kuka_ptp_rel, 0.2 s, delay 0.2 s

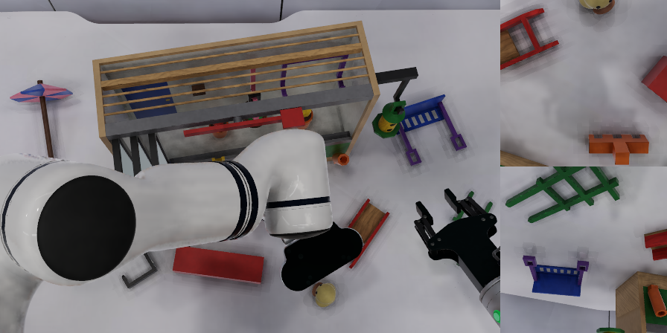R joints 43 76 -39 106 -56 -88 -215, 321 -242 142, 82 28 -50, -38 92 -11, 34. L joints -107 -111 2 -54 79 -53 67, 350 2 95, 23 11 -97, -50 87 -2, 38. Camera 156 4 868, 30 0 -96, -1 -100 0

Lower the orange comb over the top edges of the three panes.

R: GRIP(34.6)
L: PTP_REL {A1 0.42, A2 -1.23, A3 0.08, A4 1.87, A5 -0.02, A6 0.01, A7 1.42}
L: GRIP(38.3)
